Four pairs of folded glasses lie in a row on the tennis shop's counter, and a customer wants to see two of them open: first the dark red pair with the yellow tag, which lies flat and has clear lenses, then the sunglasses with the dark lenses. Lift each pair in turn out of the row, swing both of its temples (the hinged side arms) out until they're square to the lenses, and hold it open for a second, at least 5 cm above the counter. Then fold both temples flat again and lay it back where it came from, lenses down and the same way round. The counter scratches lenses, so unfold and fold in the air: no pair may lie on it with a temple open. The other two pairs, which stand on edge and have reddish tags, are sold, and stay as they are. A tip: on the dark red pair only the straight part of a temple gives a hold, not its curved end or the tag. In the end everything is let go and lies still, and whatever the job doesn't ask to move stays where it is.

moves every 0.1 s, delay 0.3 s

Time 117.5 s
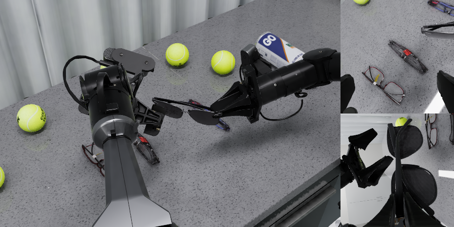C542 R520638412408523467521597510008 L475638408498578563595521477100

R485506529498510492493 L485494478499500497500
R485509528497511491493 L490494481499501497500
R483513531497513489493 L491493482500502497500
R486511528498512490493 L495495486499502497500
R488516528498515489493 L500497493500502497500
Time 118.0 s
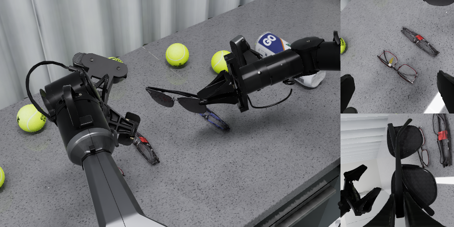C542 R514640423408530477531595502008 L465634398497578563595522478100

R488520528498517488493 L506499498500502496500
R490527527498519486493 L507500501500502496500
R493532525499521485493 L508501501499502496500
R495523519506515486493 L507501501499501496500
R495510515512508488493 L507501501499501496500
